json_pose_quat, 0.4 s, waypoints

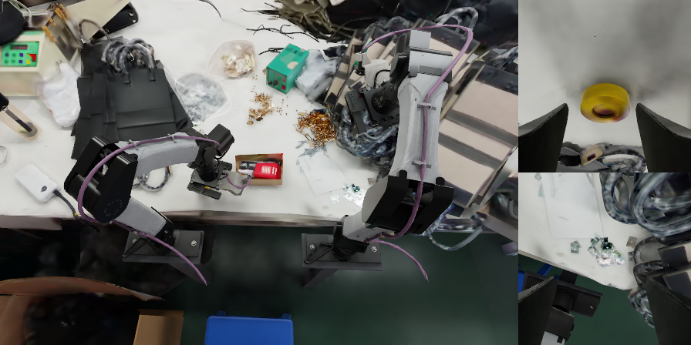R 251 -295 250, 35 12 -93, 34 -94 0, 86. L 193 166 22, 2 -2 -100, -96 28 -2, 66. Camera -198 -39 838, 47 3 -88, 4 -100 -2
{"right": {"position": [0.251, -0.295, 0.250], "rotation": [0.032, -0.968, -0.170, -0.184], "gripper": 0.086}, "left": {"position": [0.193, 0.166, 0.022], "rotation": [0.002, -0.601, 0.799, -0.012], "gripper": 0.066}}

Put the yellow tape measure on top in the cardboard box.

{"right": {"gripper": 0.087}, "left": {"position": [0.192, 0.167, 0.019], "rotation": [0.004, -0.606, 0.795, -0.002]}}
